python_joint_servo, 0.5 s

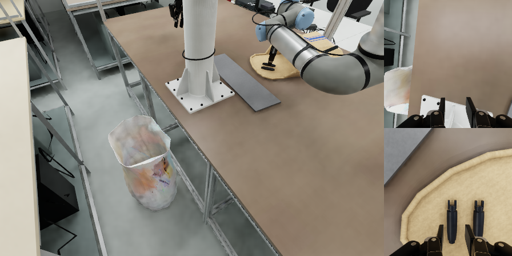R joints 29 -46 88 -91 109 -56, 410 -63 52, 0 0 -100, 81 58 0, 33. L joints 9 -95 -153 -69 -95 166, 11 247 237, -26 2 -97, 96 12 -25, 33. Camera -474 -682 634, 34 57 -75, 85 -52 -2
right.servo_j([0.513, -0.806, 1.540, -1.580, 1.899, -0.971])
right.gripper.move(0.033)
left.servo_j([0.160, -1.653, -2.663, -1.198, -1.657, 2.893])
left.gripper.move(0.033)

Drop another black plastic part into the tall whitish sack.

right.servo_j([0.498, -0.811, 1.476, -1.509, 1.889, -0.961])
